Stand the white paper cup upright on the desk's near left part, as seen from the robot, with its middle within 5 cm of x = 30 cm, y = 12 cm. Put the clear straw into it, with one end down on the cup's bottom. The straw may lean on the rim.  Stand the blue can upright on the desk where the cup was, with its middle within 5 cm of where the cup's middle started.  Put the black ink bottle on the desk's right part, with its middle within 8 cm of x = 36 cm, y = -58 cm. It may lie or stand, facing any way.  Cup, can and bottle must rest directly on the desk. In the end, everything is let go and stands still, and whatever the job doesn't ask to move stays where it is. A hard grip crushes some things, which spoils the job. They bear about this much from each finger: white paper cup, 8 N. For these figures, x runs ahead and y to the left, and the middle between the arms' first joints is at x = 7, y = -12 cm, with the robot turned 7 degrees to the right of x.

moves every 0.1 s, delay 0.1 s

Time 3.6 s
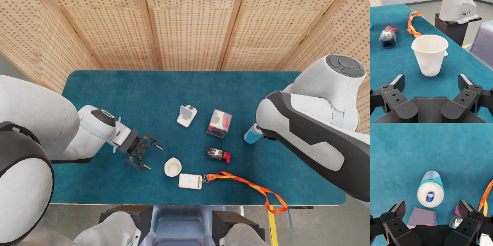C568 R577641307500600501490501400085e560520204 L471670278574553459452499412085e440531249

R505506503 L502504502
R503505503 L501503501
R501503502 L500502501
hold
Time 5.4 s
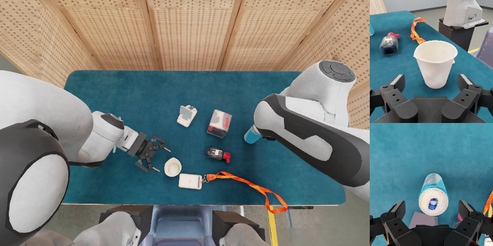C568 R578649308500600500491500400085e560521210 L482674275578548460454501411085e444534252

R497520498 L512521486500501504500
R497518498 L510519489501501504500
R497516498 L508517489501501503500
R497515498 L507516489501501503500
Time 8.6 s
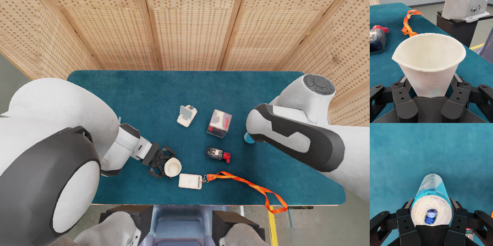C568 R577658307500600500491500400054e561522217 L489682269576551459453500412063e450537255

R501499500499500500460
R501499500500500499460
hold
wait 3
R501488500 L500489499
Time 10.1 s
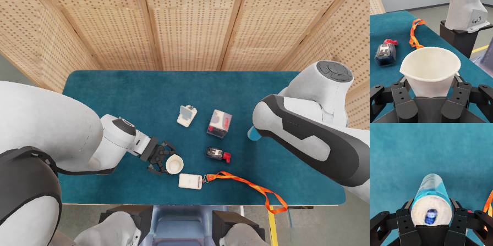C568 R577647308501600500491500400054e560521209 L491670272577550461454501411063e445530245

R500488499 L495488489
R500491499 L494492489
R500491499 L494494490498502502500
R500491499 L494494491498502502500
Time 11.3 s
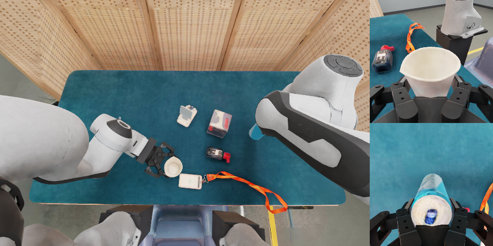C568 R577642308501600500491500400054e560521206 L490665268576550459453500412063e442527239

R501502500 L499504502
R501502500 L499503501
R501502500 L499503501
R501502500 L500502501
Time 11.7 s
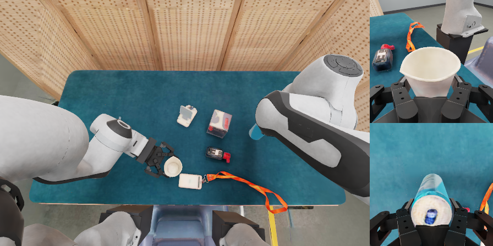C568 R577642308501600500491500400054e560521206 L489665269576551460453500412063e442527239

R501502500 L500502500
R501502500
R489502491 L489502498
R477502482 L477502496
R466502473 L469501495
R459499467 L466500495
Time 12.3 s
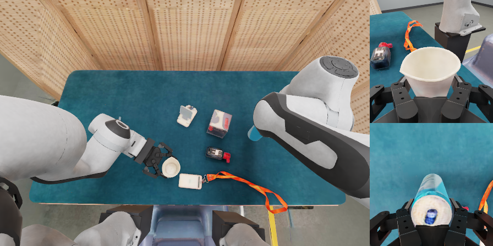C568 R575644306501600499491499400054e559521205 L486666268575552459452499412063e441527239

R456495464 L468498495
R468493472 L479496495501500497500
R468493473 L480494494501500496500
R466494473 L479493493501501496500
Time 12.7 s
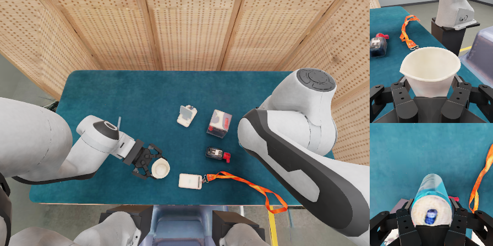C568 R563644297502600498491499400054e557520197 L475668267574553459453497412063e437527240

R459495471 L474493493501501496500
R466496477 L480492495501500495500
R463496477501501503490 L479492495501499495500
R460495477501501504490 L478492494501500495500
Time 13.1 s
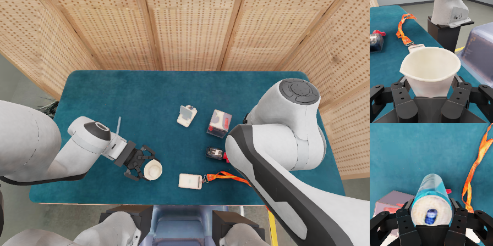C568 R554644291504600499492499400054e556521190 L468668265574553459453497412063e435527240

R454496475501501504490 L474493493501500496500
R463496480502501504490 L481493495501500496500
R461496480502501503490 L479493495502500496500
R460495480502501503490 L478493494502500496500
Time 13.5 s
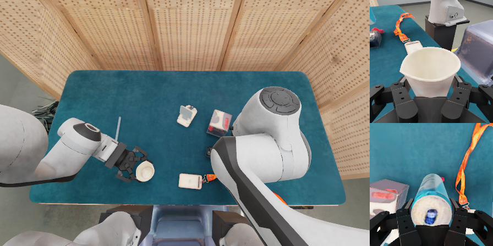C568 R544644286503600499492499400054e556521186 L460667264574553459453497412063e432527240

R454495479501501503490 L473493493502500496500
R463496482501501504490 L480493495501500495500
R461496483501501504490 L479493496501500495500
R459496484501501504490 L478494496501501496500
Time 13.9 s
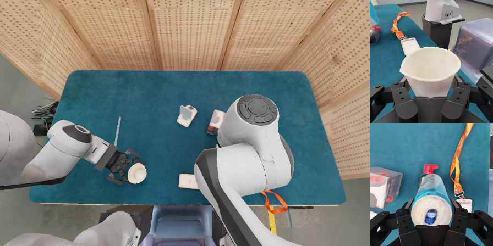C568 R534644283504600499492499400054e555522183 L453667262575553459454497412063e430526239

R453496484501501503490 L473495496501501496500
R462496486501501503490 L479495498501500496500
R460495488501501503490 L478496499501500496500
R457495491501501504490 L476498499501501496500
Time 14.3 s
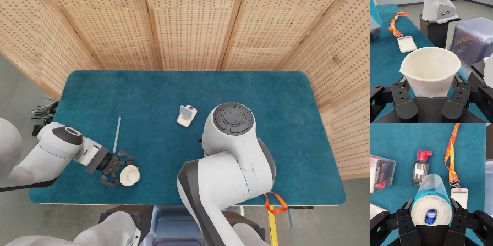C568 R523644278504600499492500400054e555522182 L446667260575552460454498411063e428526239

R450494492501501504490 L473499498501501496500
R458494495501501504490 L478500499501501496500
R455495496500501504490 L482503499500501496500
R452497496499501505490 L485507499500502497500
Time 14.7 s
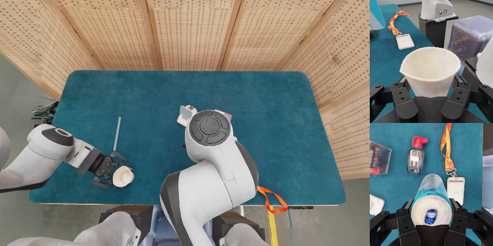C568 R514643276504600501492501400054e554522181 L440666259575553461454499411063e426527239

R446499496498501505490 L486509499499502497500
R454501497498501505490 L488508500499502497500
R451504497497501504490 L490510500499502497500
R449507497497501504490 L491512500500502497500
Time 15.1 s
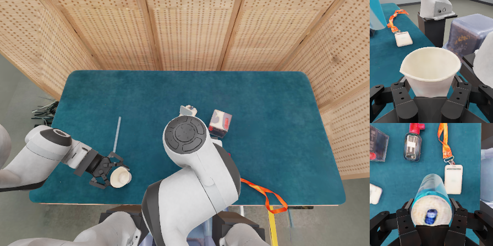C568 R502642273504600502492503400054e552522183 L437668259575553460454498411063e425528242

R446508497497501504490 L492513500500502496500
R451518498497501505490 L493516501500501497500
R460524499498501505490 L495517503500501497500
R470528501498501504490 L497517505500500497500
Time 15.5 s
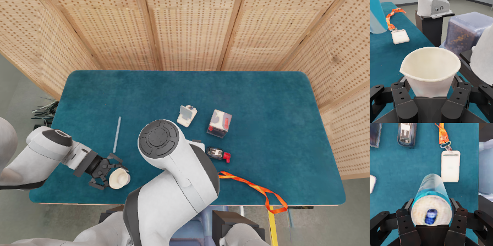C568 R491645272503600502491502400054e550521189 L435671257575552459453498412063e426530246

R480522502498501503490 L500514506501500497500
R485519503498500502490 L501514507501499497500
R489516505 L502514508502499497500
R490514506 L502514509502498497500
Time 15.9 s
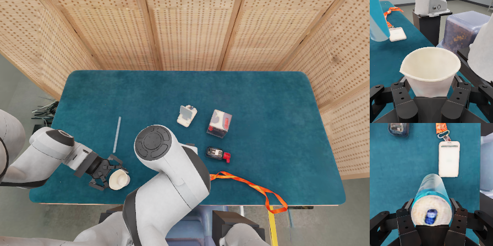C568 R488651271503600500491500400054e547521196 L435673256574551457451497413063e426532249

R490513506 L502514509502498497500
R491513506 L501514509502498497500
R491511505 L501513508502498498500
R492511505 L501514508502498498500
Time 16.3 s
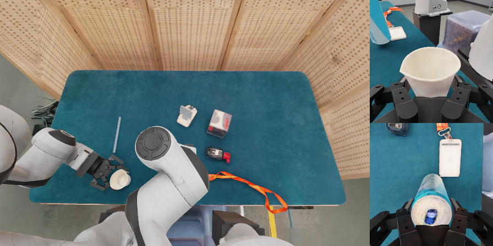C568 R488654271502600500491500400054e547521199 L435675257575551457452497413063e426533252

R493511505 L501515508502498498500
R493511505 L502515509502498498500
R493509505 L502513509502498498500
R494507504 L502511509502499498500
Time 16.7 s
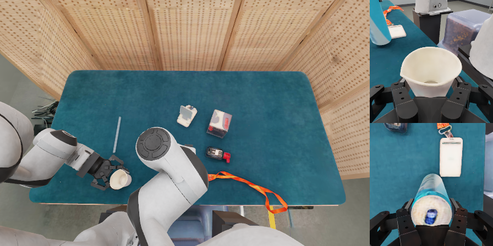C568 R487656271502600500491500400054e546521201 L435677257575551457452497412063e426534253

R494505504 L501510508503499498500
R494504504 L501509508503498498500
R494503505 L501509508503498498500
R494503505 L501508506
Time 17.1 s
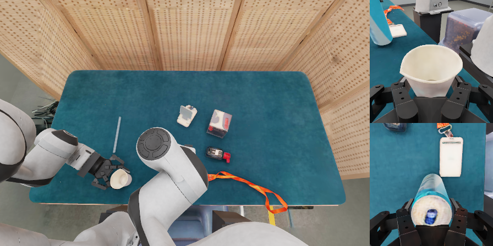C568 R487657271502600499491500400054e546521202 L435677257575551458452498412063e426535254

R495503504 L500506504
R496503503 L500503502
R496501502
R497500501
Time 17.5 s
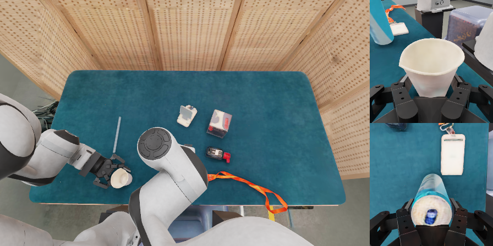C568 R486658272501600500491500400054e545521204 L435680258576551459453500412063e426537257

R498499501 L501497501
L501497501
L501497500
L501497500
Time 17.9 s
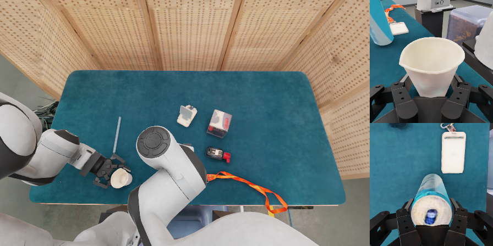C568 R485658272501600500491500400054e545521205 L435680259576551459453500412063e426537257

L501497500
L501497500
L501497500
L501497500
L501497500
L501497500
R501500499500500500531 L501497500500500499522
R501500499500500500531 L501497500500500499522
R501500499500500500531 L501497500500500500521
R502500499500500500522 L500498501500500500509
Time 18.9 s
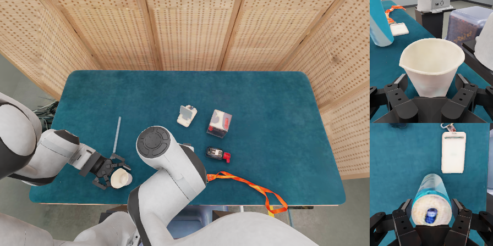C568 R485658272501600500491500400076e545521205 L435679259576550459453500412085e426537257

R502500499500500500509
R502500499
R502500499
R502500499
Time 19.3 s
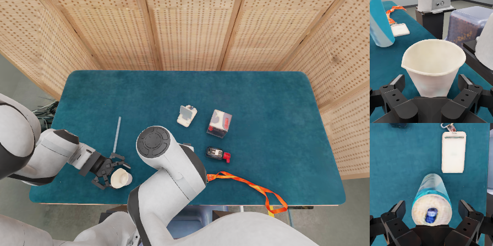C568 R486658272501600499491500400085e545521204 L435679259576550459453500412085e426537257

R502500499
R502500498
R502500498
R502500498
R502500498
R502500498
R502500499
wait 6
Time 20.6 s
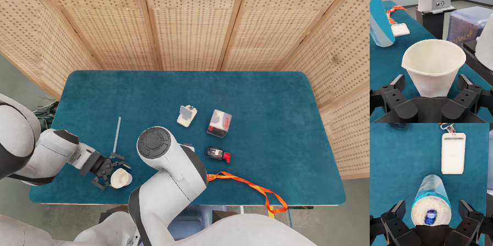C568 R486658272501600500491500400085e545521204 L435679259576550459453500412085e426537257

L489493505
L477485511
R499494499 L467478518
R499489499 L461474525502501501500
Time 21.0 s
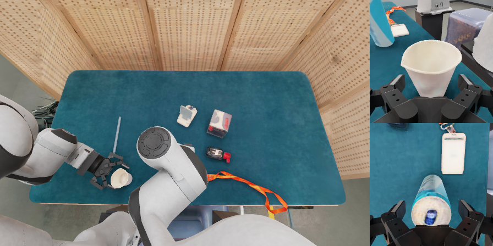C568 R486658272501600500491500400085e545521203 L431676260576550459453499412085e425536256

R499483499 L459473527503501501500
R499485500 L471481520
R500479500 L479485522506506504460
R502475501 L483488524510512506460
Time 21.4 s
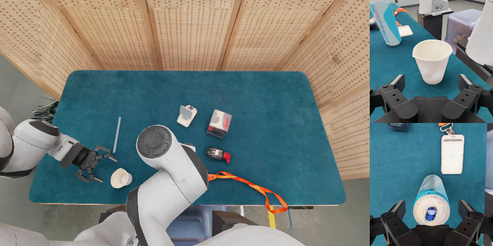C568 R487654272501600500490500400085e547521199 L421670266575552460452501412084e422534252

R506468502499501500500 L489491527514516509460
R509463504 L493493530517519511474
R516468506500502501500 L497496529518520511489
R523476508500503501500 L500497528519521511500
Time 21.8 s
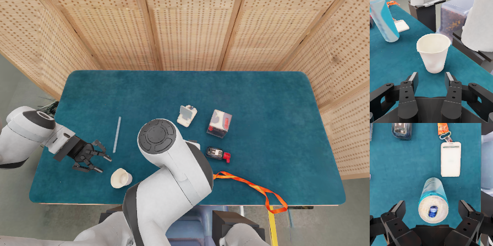C568 R490647273501600500489500401085e549521193 L417667272566562457442506419043e423531247

R530487510499504501500 L500499526519520511500
R537497510499505500500 L500500524520520510500
R542503510499506500500 L501500522520521510500
R544505510499506500500 L501499522520521510500
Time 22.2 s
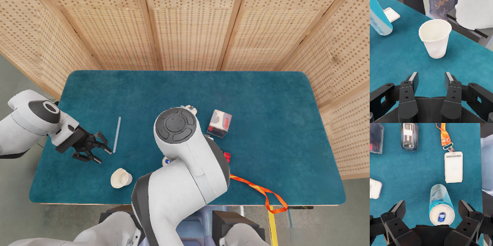C568 R500642277500600500483500401085e552521187 L415666282548577459426511434043e426527239

R544504511499505500500 L502498522520521510500
R544504512500505500500 L502497523520521509500
R543505513501505500500 L502497523520521509500
R543506513501504499500 L502497524520521509500
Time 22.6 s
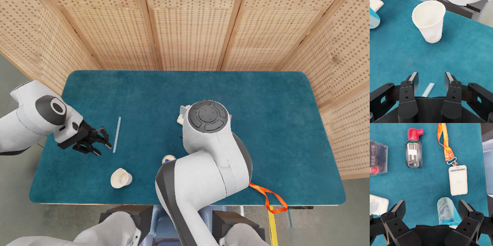C568 R512643280500600499478499403085e553521186 L414665288534587465415512449043e427524233

R542510514501503499491 L503497524519521509500
R540513514502502499491 L504497523519521509500
R529511511502501498491 L505498516514517506500
R526513510 L505498515513516506500
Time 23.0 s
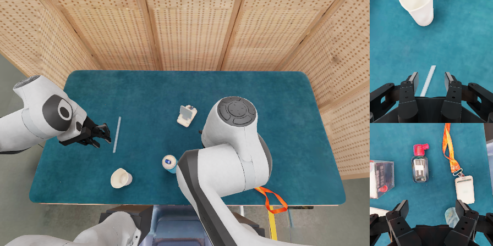C568 R523646283498600499473498404076e553521187 L413663295519595475406510466043e427523227

R522514510 L504499515513516506500
R520515510501499497500 L504499516512515505500
R519516510 L505498516512515505500
R516516510 L505498515512515505500
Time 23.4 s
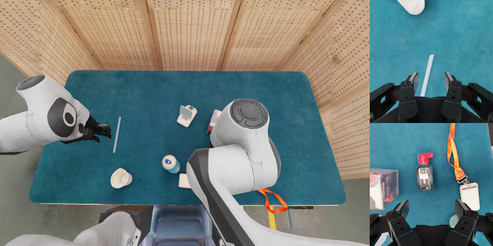C568 R529648284499600500471500404075e553521187 L412663299510598484403507478043e427522224

R513516510 L505498515512515505500
R509514510 L507499511509512504500
R509514510 L507499509508511503500
R509515510 L507499509508511503500
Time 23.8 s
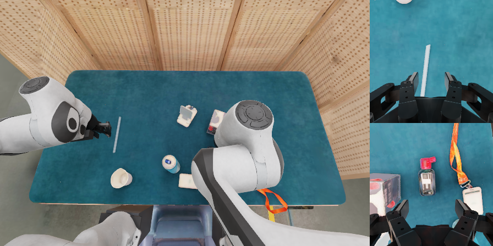C568 R532650285499600500471500404075e553521189 L411662303503600493401502489043e427522222

R509514509 L507499508507510502500
R509515509 L507499507506509502500
R509514509 L507499506505508502500
R507513508 L507499505504507501500
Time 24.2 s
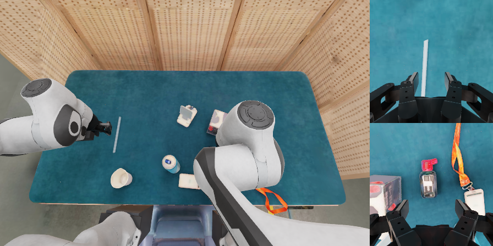C568 R534651285499600500471500404075e553521190 L411662305500600498400500494043e427521221

R506511508 L507499504503506501500
R504510508 L507499503503505500500
R504509507 L507500502503505500500
R504509507 L507500502502505500500
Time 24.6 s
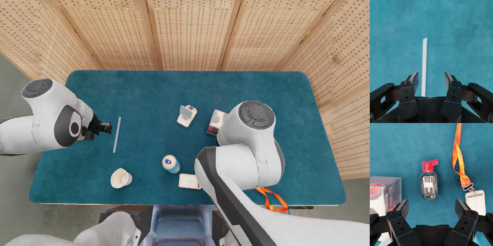C568 R535652285499600500471500404075e553521191 L411662305500600498400500495043e427521221

R504509507 L507500502502505500500
R503509507 L506500501502504500500
R501507505 L505500501501503500500
R499503505 L502500500
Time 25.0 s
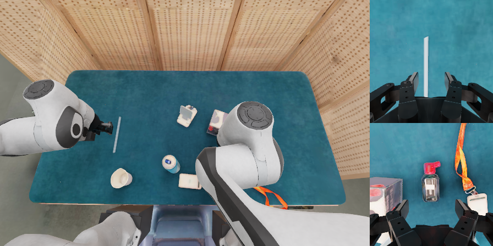C568 R536654286501600500473501404075e553521193 L412662306500600500400500498043e427521220

R498499505
R498496504
R499496502
R500497500
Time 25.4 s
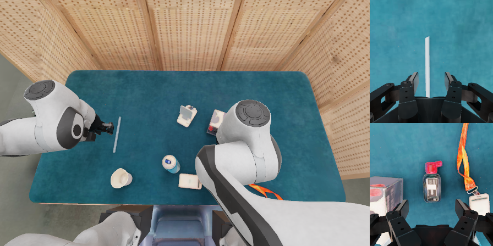C568 R535654288501600500473500404075e553520196 L413662306500600500400500499043e427521220

R500499498
R501499497
R501499497
R501499497
R500499498
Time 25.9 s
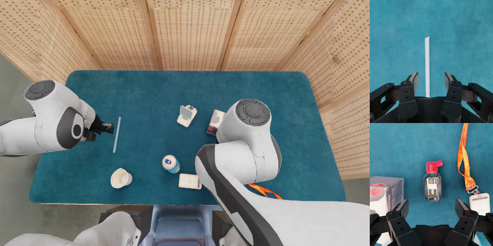C568 R535654288501600500473500404075e553520196 L413662306500600500400500499043e427521220

hold
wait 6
R500511499 L503511500
R501523499 L505522500
R501538499 L507533500
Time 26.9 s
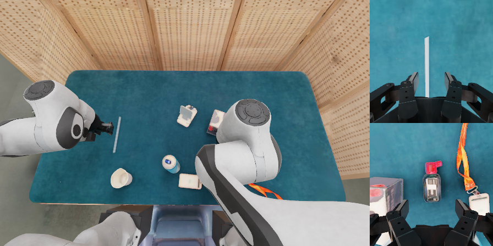C568 R536655287501600500473500404075e553520197 L413662306500600501400500499043e427521221

R500552499 L509543500
R500550498 L508541500
R498550498 L506539501
R498544500 L506535502
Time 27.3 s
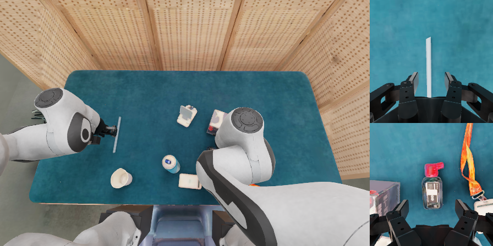C568 R536664287502600500473501404075e553521206 L414669305500600501400500500043e429523227

R497539501 L505530503
R497533501 L505526504
R497529501 L503524504
R496524502 L502522505
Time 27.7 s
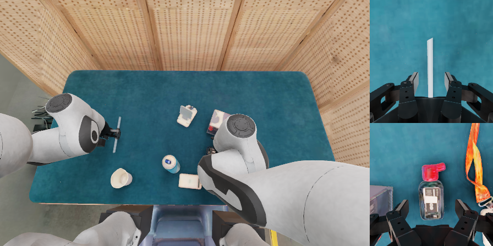C568 R537673286502600500473500404075e553522217 L415676304500600501400500500043e431525234

R497521503 L501521505
R497519503 L500520505
R498517504 L499518505
R498518504 L498518505e498510522
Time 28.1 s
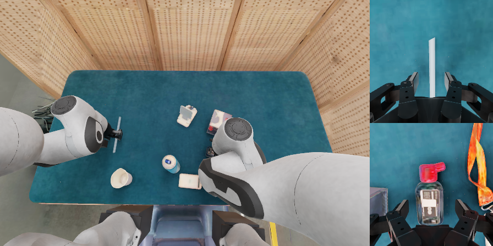C568 R536677286502600500473500404075e553524221 L416679304500600501400500500043e432526238

R498518505 L498519504e496510522
R498517505 L498517504
R497514504 L497515503
R497512504 L498513504
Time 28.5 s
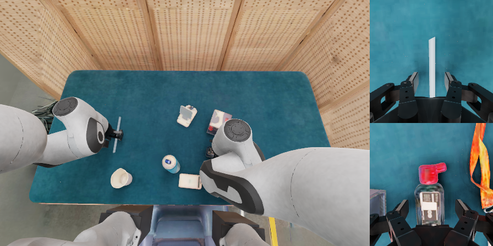C568 R536680286502600500473500404075e553525224 L416681304500600501400500500043e432527240

R497510504 L499512504
R497509504 L500511504
R497509504 L499511504
R497508503 L499511503
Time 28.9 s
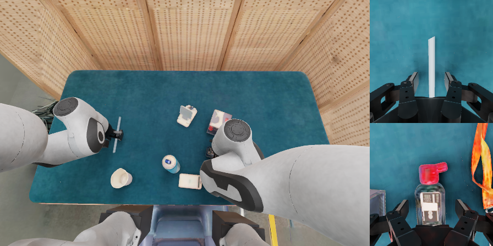C568 R536681286502600500473500404075e553525226 L416682305500600501400500500043e431527241

R498507502 L499508502
R498504501 L500505502
hold
L501498501
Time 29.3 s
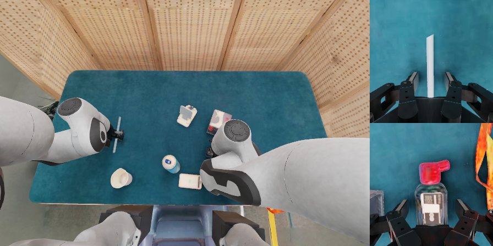C568 R536683287501600500472500404075e553526229 L416684305500600500400500500043e432529244

R500497500 L501498500
R500497499 L501498500
R500497499 L501498500
R501497499 L501498500
R501497499 L501498500
R501497499 L501498500
R501497499 L501498500
R501497499 L501498500
R501497499500501500460 L501498500501498500460
R501497499500501500460 L501498500501498500460
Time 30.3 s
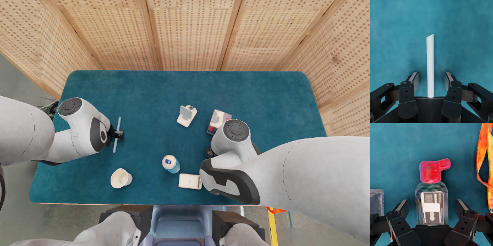C568 R535683287501600500473500404074e553526229 L416684305500600500400500500043e432529244

R501498499500501500460 L500498500501498500460
R500500500500500500460 L500500500500500500473
R500500500500500500460 L500500500500500500488
R500500500500500500460 L500500500500500500490
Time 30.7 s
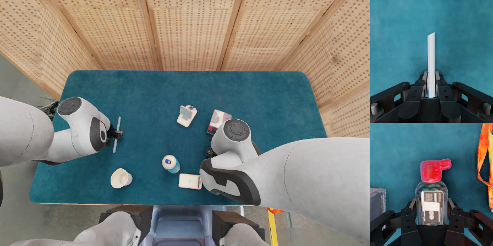C568 R535682288501600500472501404044e553526228 L416684306500600500400500500010e431529244

R500500500500500500460 L500500500500500500490
R500487499 L500488499500500500490
R501474498 L500475499
R501466497 L500466498
R501461496499499500490 L501459495
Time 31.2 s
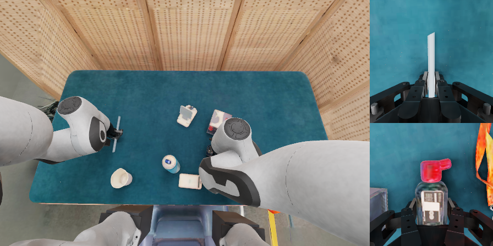C568 R535679288501600500471500404044e553525224 L415682307498600501400498499010e431528242

R502467494 L504460493
R503475493 L506465491
R502486493 L508474489
R501495492 L508482487
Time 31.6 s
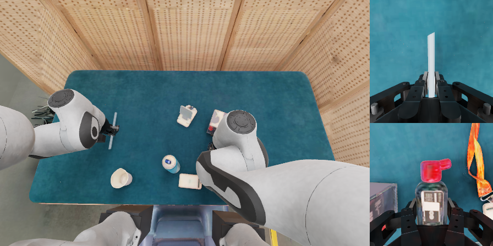C568 R536670289501600500470501405044e553522215 L414675309499600501400499499010e430525237

R500500493 L508488486
R499501494 L507490486
R499501495 L507490486
R499501495 L507490487
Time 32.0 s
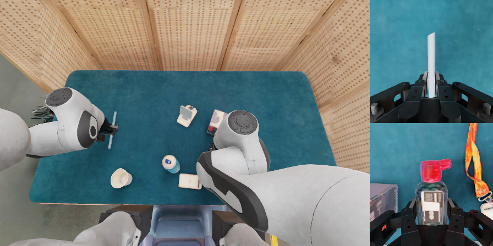C568 R536669288501600500471500404044e552522213 L414674308499600501400499499010e430525234

R500501496 L506489489
R501500497 L505489494
R502499499 L503491498
R502499500 L501494500
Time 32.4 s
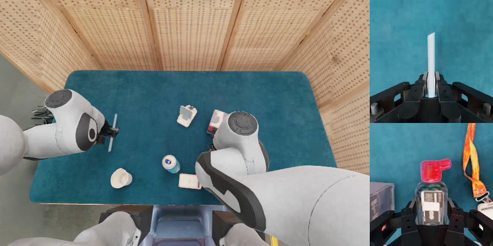C568 R535670287500600499472499404044e552522212 L416672305500600500400500500010e430524231

R502499501 L499498501
L499501502
L499503502
L499503502
